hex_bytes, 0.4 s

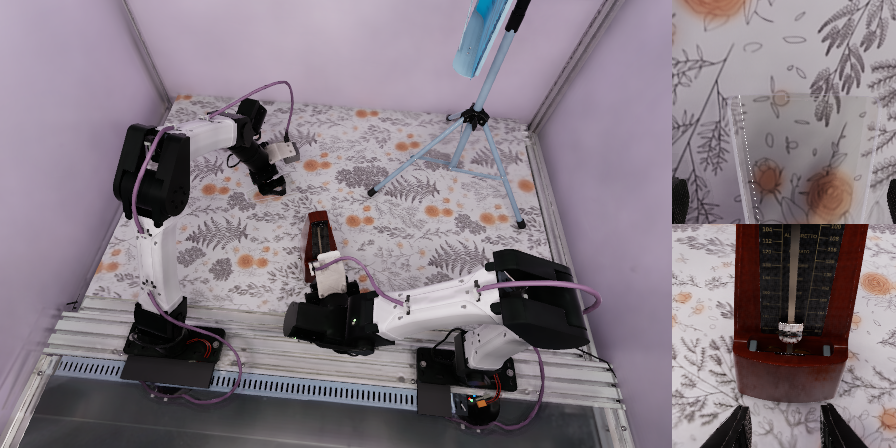R -3 734 318, -18 56 81, 97 -6 26, 27. L -141 797 632, 36 92 16, 39 1 -92, 89. Camera 840, 2 85 53, 100 -2 0

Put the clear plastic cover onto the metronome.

8667FD7797F887A7F1B297FE7FE84780080080009A
